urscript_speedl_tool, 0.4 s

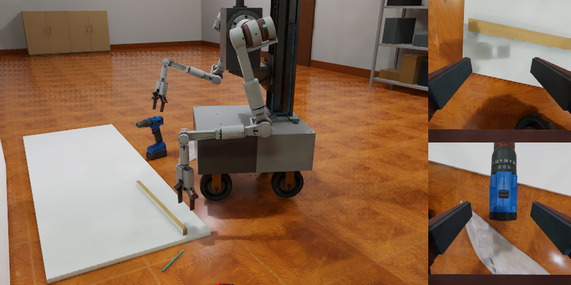R -364 641 2354, -19 97 -17, -66 1 75, 78. L -124 842 1479, 1 100 1, -67 0 75, 77. Base. Camera 960, 0 34 94, 100 0 0

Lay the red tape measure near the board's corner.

speedl(in_tool([0.000, 0.000, 0.000, 0.00, 0.00, 0.00]), a=5) # right
rq_move(1) # right
speedl(in_tool([0.000, 0.000, -0.048, 0.00, 0.00, 0.00]), a=5) # left
rq_move(1) # left
set_base([0.000, 0.000, 0.000])
